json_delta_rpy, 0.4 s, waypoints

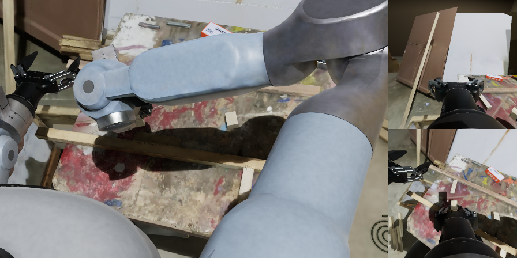R 428 42 75, 36 12 -93, 32 -95 0, 24. L 546 220 153, 95 -12 -28, -14 -99 -2, 103. Camera -6 -206 850, 46 13 -88, 7 -99 -12

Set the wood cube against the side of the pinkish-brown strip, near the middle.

{"right": {"position": {"x": 91.9, "y": -45.5, "z": -11.5}, "rotation": {"roll": 1.3, "pitch": -3.4, "yaw": -25.4}, "grip": 0.00}}
